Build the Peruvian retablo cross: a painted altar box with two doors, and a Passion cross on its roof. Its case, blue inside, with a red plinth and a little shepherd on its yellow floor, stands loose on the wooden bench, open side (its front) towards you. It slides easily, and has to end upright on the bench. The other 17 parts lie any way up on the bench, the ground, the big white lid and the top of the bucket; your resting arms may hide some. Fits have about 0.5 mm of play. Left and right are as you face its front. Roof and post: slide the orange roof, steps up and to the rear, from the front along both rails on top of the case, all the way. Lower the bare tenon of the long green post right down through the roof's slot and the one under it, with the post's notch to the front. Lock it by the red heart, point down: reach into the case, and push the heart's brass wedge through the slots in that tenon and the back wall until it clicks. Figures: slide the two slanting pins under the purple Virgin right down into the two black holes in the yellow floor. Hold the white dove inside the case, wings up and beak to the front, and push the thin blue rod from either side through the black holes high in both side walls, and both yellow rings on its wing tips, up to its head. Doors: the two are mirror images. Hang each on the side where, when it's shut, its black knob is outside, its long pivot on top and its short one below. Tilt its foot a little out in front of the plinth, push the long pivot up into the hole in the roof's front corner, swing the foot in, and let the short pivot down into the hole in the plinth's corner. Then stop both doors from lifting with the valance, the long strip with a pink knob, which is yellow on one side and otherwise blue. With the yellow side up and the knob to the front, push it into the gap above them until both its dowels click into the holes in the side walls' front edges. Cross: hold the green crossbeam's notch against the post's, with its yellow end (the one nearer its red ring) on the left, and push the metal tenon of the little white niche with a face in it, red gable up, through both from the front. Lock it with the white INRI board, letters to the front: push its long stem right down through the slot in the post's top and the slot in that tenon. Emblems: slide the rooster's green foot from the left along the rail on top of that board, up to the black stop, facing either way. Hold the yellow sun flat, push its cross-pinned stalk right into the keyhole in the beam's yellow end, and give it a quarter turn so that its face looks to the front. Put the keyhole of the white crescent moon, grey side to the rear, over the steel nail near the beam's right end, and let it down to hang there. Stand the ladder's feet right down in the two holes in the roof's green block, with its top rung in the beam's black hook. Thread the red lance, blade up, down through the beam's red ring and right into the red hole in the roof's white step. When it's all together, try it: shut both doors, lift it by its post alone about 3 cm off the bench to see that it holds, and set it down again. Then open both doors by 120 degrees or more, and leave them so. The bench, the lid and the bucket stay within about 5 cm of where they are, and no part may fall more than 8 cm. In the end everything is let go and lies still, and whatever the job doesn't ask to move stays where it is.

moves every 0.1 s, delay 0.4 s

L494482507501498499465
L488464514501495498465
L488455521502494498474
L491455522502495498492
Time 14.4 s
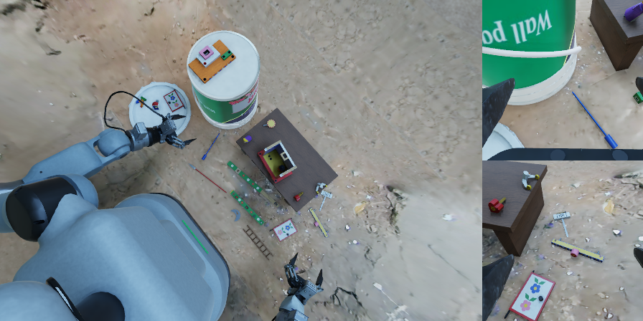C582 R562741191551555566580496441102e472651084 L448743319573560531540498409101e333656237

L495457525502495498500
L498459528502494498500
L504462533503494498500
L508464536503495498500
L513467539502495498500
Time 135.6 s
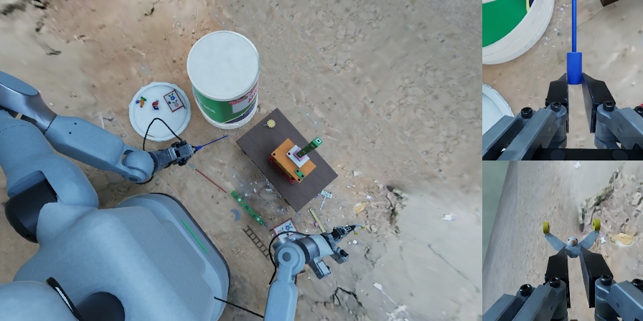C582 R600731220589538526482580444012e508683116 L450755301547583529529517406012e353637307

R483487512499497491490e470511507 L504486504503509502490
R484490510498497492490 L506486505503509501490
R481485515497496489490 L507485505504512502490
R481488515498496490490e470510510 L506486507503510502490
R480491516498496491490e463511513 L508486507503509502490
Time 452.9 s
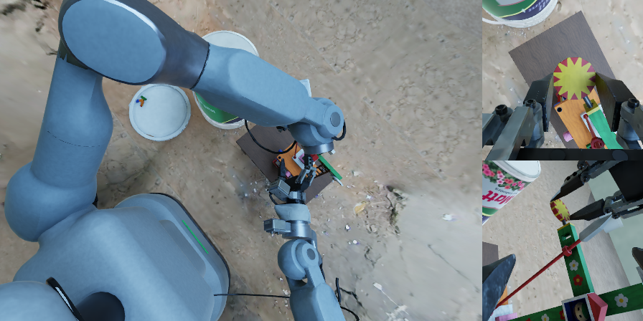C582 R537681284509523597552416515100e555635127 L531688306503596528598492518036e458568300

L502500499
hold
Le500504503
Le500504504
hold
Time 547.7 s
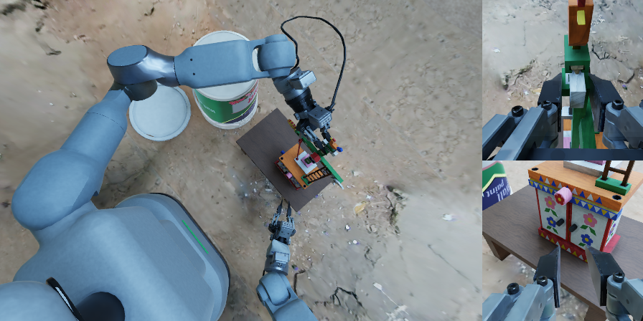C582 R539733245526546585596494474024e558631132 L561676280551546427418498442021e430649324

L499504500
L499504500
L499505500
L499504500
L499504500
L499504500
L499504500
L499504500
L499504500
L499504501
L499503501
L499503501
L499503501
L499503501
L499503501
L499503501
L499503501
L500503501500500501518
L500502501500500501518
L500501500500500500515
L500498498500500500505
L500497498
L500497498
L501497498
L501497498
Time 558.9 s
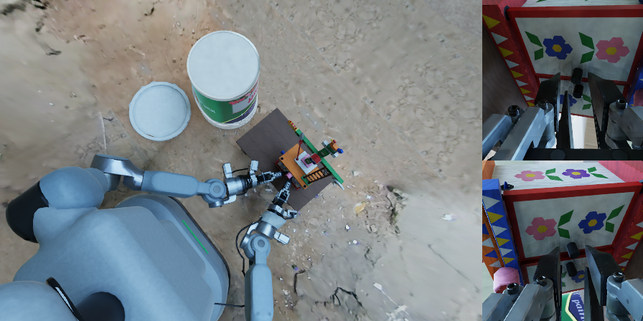C582 R548750268547527584487596477024e508688124 L541751271595521521520402506025e388698266

hold
hold
R498501501
R499500501500499500495 L500499500501500500495
R499501501500499500495 L500499500501500500495
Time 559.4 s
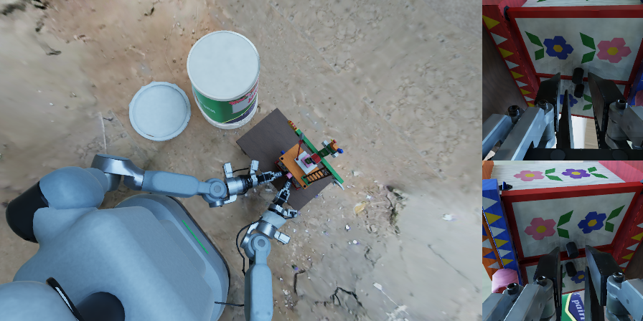C582 R548750268547527584487596477024e508688124 L542751271596521521520402506025e388698266

R500501500500500500495 L500499500500500500495
R501500500500500500495 L500500499500500500495
R500499500500500500495 L500499499500500500495
R500499500500500500495 L500499499500500500495
R500499500500500500495 L500499499500500500495
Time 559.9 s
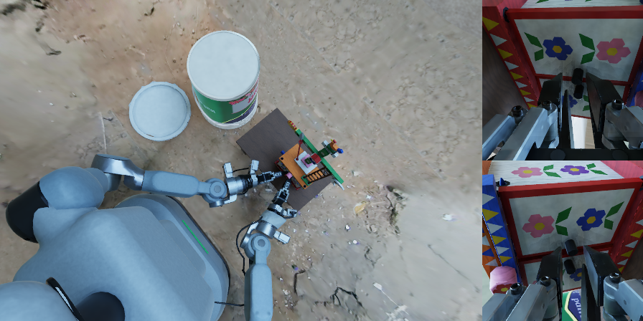C582 R547750269546527584487596477020e508688124 L542751272595521521520402505020e388698266

R501499500500500500495 L500500499500500500495
R501499500500500500495 L500501499500500500495
R501500500500500500495 L500501499500500500495
R501501500500500500495 L499501499500500500495
R500501500500500500495 L499502499500500500495
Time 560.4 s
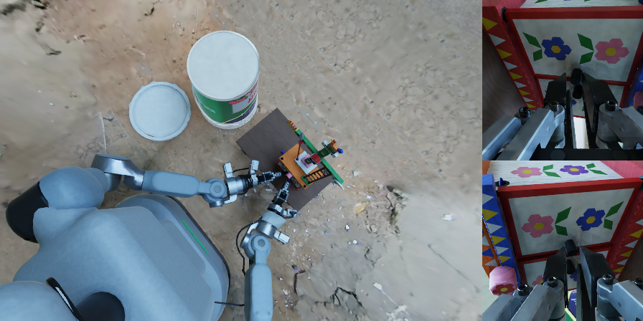C582 R547750269546527585487596477012e508688124 L542751272596521521520402506013e388698266

R501501500500500500495 L499502499500500500495
R501501500500500500508 L499502499500500500508
hold
hold
L499502499
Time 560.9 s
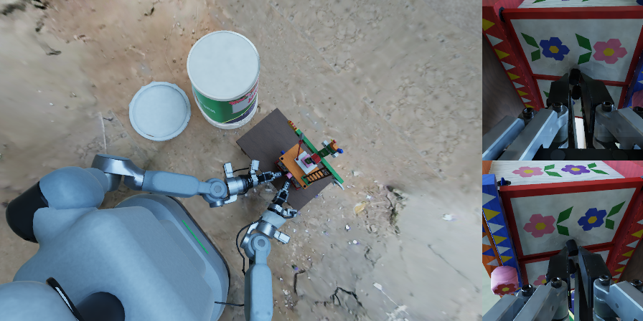C582 R547750269546527585487596477010e508688124 L542750272596520521520402505011e388698266

L499502499
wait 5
R498500497 L496501498500501501500
R496500495500498500500 L494501497500502501500
R494500492500496500500 L492501496500504501500
R494501491499495500500 L490501497500504501500
R494501489499495500500 L488501498500505501500
R494501488499494500500 L487501498500506501500
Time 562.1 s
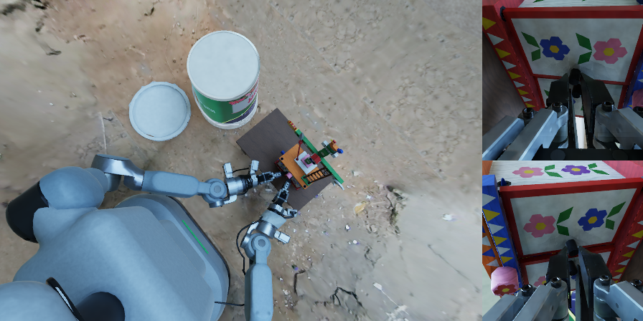C582 R547750269546526585487596477011e508688124 L541750271596520521520402505011e387698267

R495501485499493500500 L485501500500506501500
R497501483499492500500 L483501502500506501500
R499501481499491500500 L482501505500507501500
R501501480499490500500 L481501507501508501500
R505502480499490500500 L481501511501509501500
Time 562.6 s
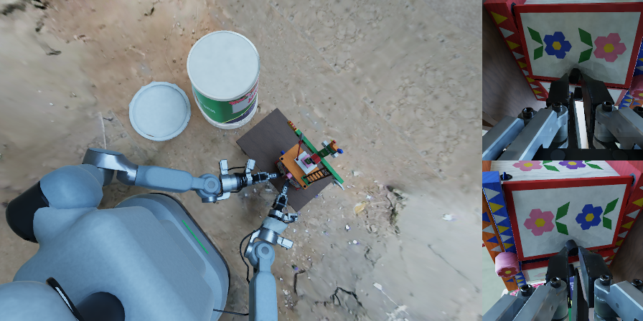C582 R544750264535527590490596475011e512682118 L536750269597521511521402504011e382694272

R508502480499489499500 L482501515500509501500
R512502481499489499500 L485501519501509501500
R515502481498489499500 L487501521502508501500e493487517
R518502484498490499500 L490501524502508501500e497489515
R520502486499491498500e509493501 L492501526501507501500
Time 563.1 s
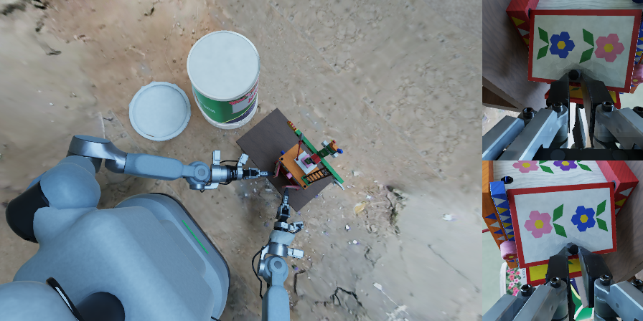C582 R543750255517527595494596473011e519674113 L527750271597522495522402501011e376688281

R520502490499491498500e507497504 L496501527502506501500
R520502492498493499500 L498501526502506501500
R515502495499496499500 L499501519502503501500
R512502497499496499500 L501501517502502501500
R508502499499495499500 L501501512501504501500
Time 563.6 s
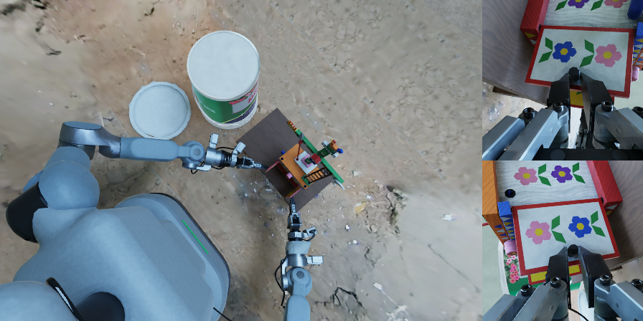C582 R548750248500528596499596472011e525668112 L522750277595522480523403498010e374683289

R507502499499496499500 L501501513501503501500
R506502500 L501501511
R505502500500497500500 L502501508501502500500
R503502500500496500500e510497507 L501501507
R504502501e510495506 L502501508
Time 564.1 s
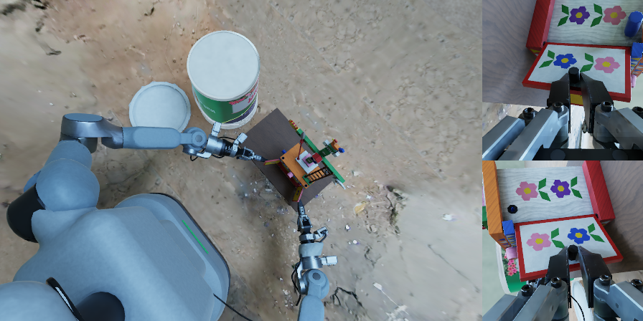C582 R555750246491530595503595470011e529668115 L523750285593524473523403495010e377680294

R504502501 L502501507
L502501506
R498501500 L501501503
R497501500
R497501500
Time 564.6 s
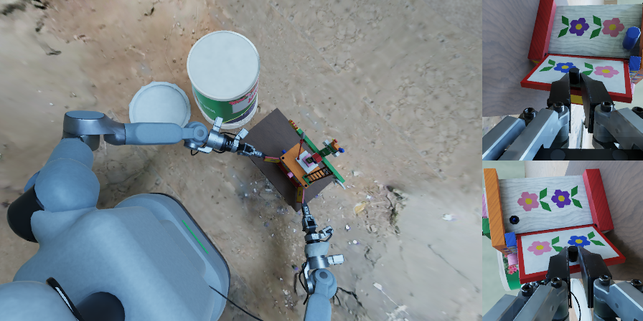C582 R559750246488530595504596471010e532667117 L523750288593524471523403495010e378680296

R496501500
R496501500
R497501500
R496501500
R496501500
R497501500
R497501500
R496501500
R496501500
R497501500
R496501500
R496501500
R497501500
R497501500
R496501500
R496501500
R497501500
R496501500
R496501500
R497501500
R497501500
R496501500
R497501500500500500516 L500501501501500500526
R498501500500500500516 L500501500500500500526
R498497493500500500511 L494495501500500500519
R499493486500501500500 L489489502500500499505
R501484481500504499500 L487478503501499497500
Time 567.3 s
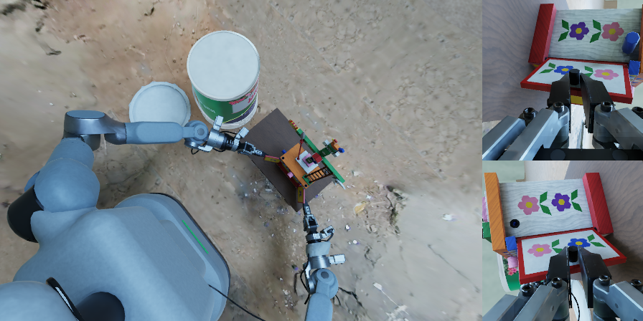C582 R559750246488530595504596471012e532666117 L523751289593524471523403494013e378680296

R500477480501507499500e500472476 L488468502502497494500
R496472482502510499500 L490456497502496492500
R490470484502512498500 L491449494502496491500
R482477494501511499500 L494449493502497491500
R478484502501509499500 L496454493502497492500
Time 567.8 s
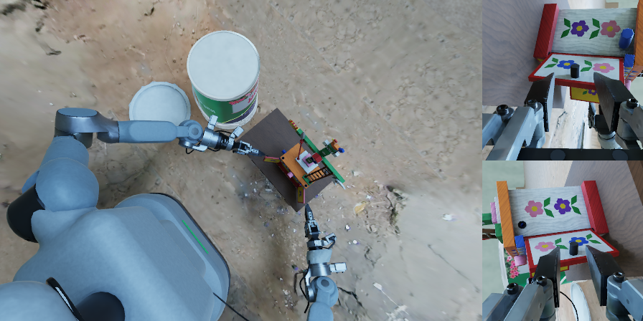C582 R562746240494530595503595470024e532661112 L518748290593524473523403494035e373676297

R478487506502508499500 L497458494502498493500e484489496
R476493510502509499500 L496458494502498493500e484490495
R473498515502509499500 L496457496502497493500
R470500518502508500500 L496458494502497493500
R470504519501507500500 L496457494502497492500
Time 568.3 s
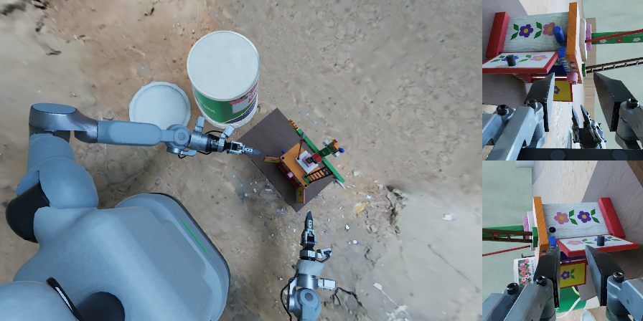C582 R560736234517528594501596471024e529651102 L513728288597513481512401492035e363668297

R469507522502507500500e477533507 L495458494502498492500
R471507521502506500500e476534508 L496462495502498493500
R482504512501504500500 L498473497501499496500
R487502510501503499500 L499477496501499496500
R486503511501503499500 L499476498501498496500e494496496
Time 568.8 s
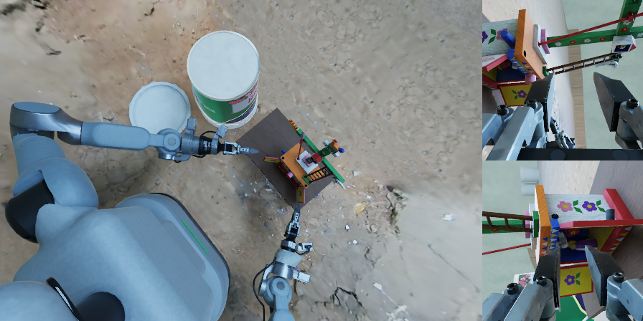C582 R548738243534526590499596473024e523660104 L510708286599502487500401489035e355662296

R484505511501502501500 L498477496501499496500
R489504508500502500500 L499480498501499496500
R491502507 L500483498501500497500
R491501506501501500500e487510502 L500485498501500497500
R493501505e486510501 L500485499501499497500
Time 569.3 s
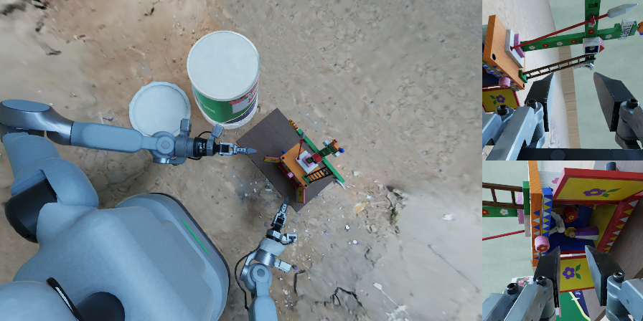C582 R540741249541525588497597474024e515671107 L508699285599497491496401487035e352658295

R494502504500502500500 L500487499
R495501505 L500486498
R493500506 L500486499501500497500
R495499503 L501489499
R498498502e491504499 L501493499
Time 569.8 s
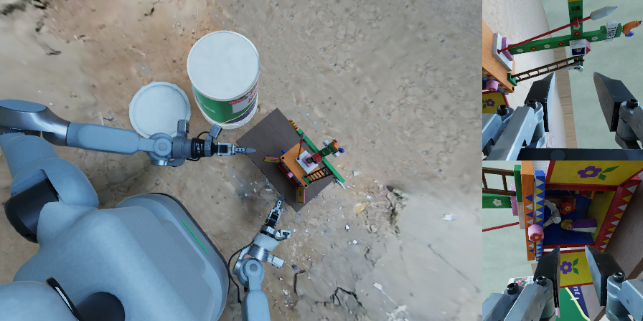C582 R537743251544525587497597474024e511676109 L508695284599494492493401487035e351657295

R499497502e491503499 L501493500
R499498501 L501493500
R498498501 L501493500
R498498501 L501493500
R498498501 L502493500
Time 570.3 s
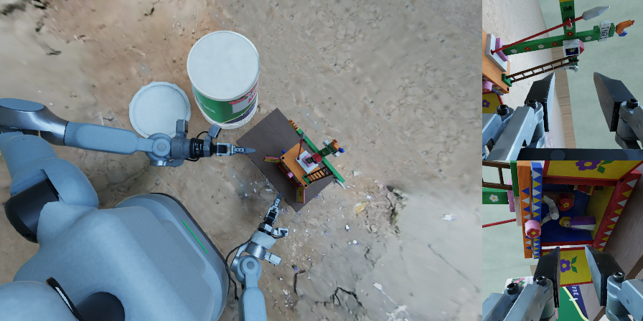C582 R536743252544525586497597474024e508678110 L507693284599493492492401486035e351656295

R499498501 L501496500
R498498501 L501497500
R498498501 L501497500
R499498501 L501498500
R499498501 L501498500
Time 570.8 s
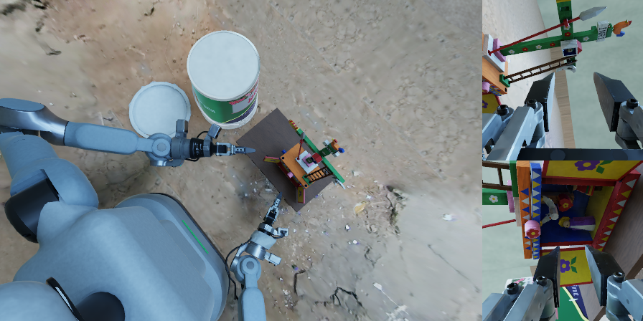C582 R536743252544525586497596474024e507678109 L507692284599492492491401486035e351656295

R499498501 L501498500
R499498501 L501498500
L501498500
hold
hold
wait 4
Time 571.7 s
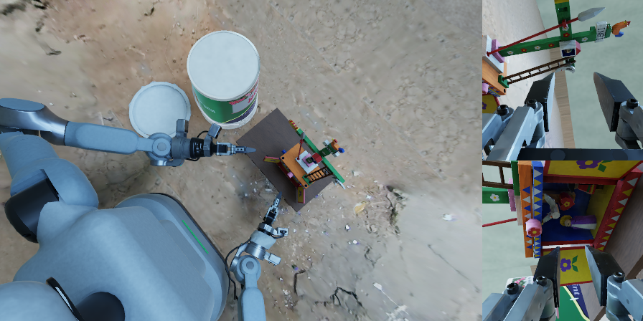C582 R536743253544524587497597474024e507678109 L508691284599492492491401486035e351656295

hold
hold
hold
hold
hold
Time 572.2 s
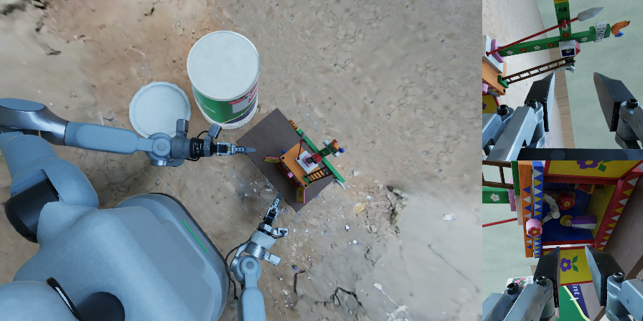C582 R536743253544524587497597474024e507678109 L508691284599492492491401486035e351656295

hold
hold
hold
hold
hold
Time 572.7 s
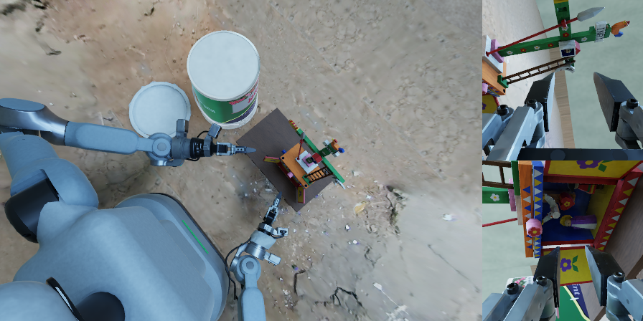C582 R536743253544524587497597474024e507678109 L508691284599492492491401486035e351656295

done
